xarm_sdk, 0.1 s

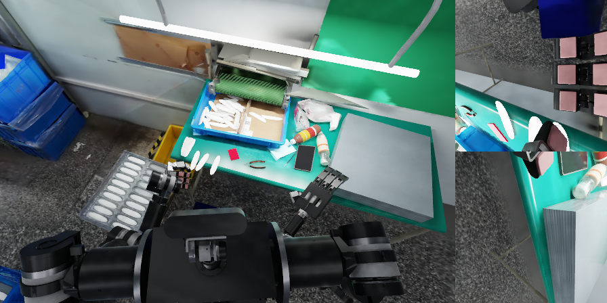R 351 -483 108, 93 -1 -36, -1 -100 1, 117, tips -37 84 167, 69 211 227, 66 239 202, 66 258 170. L 544 149 2, 94 -30 -17, 16 -5 99, 30, tips -20 -99 156, -33 -128 146, -39 -148 122, -39 -166 96. Camera -85 -36 1259, 52 -3 -86, -5 -100 0
right.set_servo_cartesian([350.6, -482.6, 108.1, 178.0, -69.1, 1.6])
right.set_gripper_position(850)
right.move_thumb(-37.3, 84.4, 166.8)
right.move_index(69.5, 210.7, 227.1)
right.move_middle(66.4, 238.6, 202.5)
right.move_ring(65.9, 257.5, 169.9)
left.set_servo_cartesian([544.2, 148.6, 2.0, 99.8, 0.1, 72.2])
left.set_gripper_position(212)
left.move_thumb(-20.5, -99.5, 156.3)
left.move_index(-32.6, -128.1, 146.4)
left.move_middle(-38.6, -148.0, 122.3)
left.move_ring(-38.7, -166.4, 96.4)

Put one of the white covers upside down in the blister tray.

right.move_index(69.3, 210.6, 227.1)
right.move_middle(66.3, 238.6, 202.5)
left.set_servo_cartesian([550.5, 147.0, -1.3, 99.8, 0.1, 72.2])
left.set_gripper_position(204)
left.move_thumb(-21.2, -99.2, 156.6)
left.move_index(-32.7, -127.6, 146.1)
left.move_middle(-38.7, -147.7, 122.1)
left.move_ring(-38.9, -165.8, 95.9)
